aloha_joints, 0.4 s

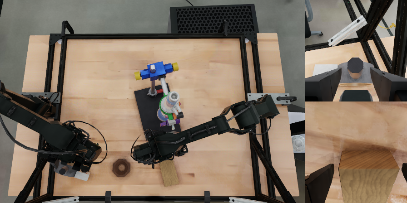R joints 20 134 103 -57 -16 95, -196 -50 26, -26 -8 -96, 26 -96 0, 79. L joints -33 85 47 -50 46 -111, -238 334 119, -62 37 -69, 32 92 22, 46. Camera -160 -3 949, 21 1 -98, 0 -100 -1
[-0.576, 1.477, 0.823, -0.869, 0.807, -1.935, 0.58, 0.356, 2.340, 1.796, -0.992, -0.288, 1.660, 0.99]

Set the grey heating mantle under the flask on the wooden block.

[-0.596, 1.490, 0.802, -0.815, 0.806, -1.963, 0.58, 0.355, 2.342, 1.768, -0.954, -0.285, 1.665, 1.00]
